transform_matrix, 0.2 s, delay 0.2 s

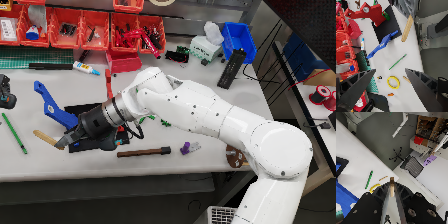R 364 153 175, -27 78 -57, -74 21 63, 9. L 404 289 242, 40 -7 -92, -91 11 -40, 66. Camera -15 -8 858, 60 -15 -79, 0 -98 18
right matrix: -0.612 -0.745 -0.266 0.364 -0.595 0.213 0.775 0.153 -0.521 0.633 -0.573 0.175; gripper: 0.009
left matrix: -0.129 -0.909 0.396 0.404 -0.992 0.111 -0.068 0.289 0.018 -0.401 -0.916 0.242; gripper: 0.066

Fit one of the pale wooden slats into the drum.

right matrix: -0.614 -0.671 -0.416 0.361 -0.582 0.028 0.813 0.133 -0.533 0.741 -0.408 0.212; gripper: 0.000
left matrix: -0.343 -0.854 0.390 0.383 -0.926 0.237 -0.294 0.261 0.159 -0.462 -0.872 0.252; gripper: 0.041
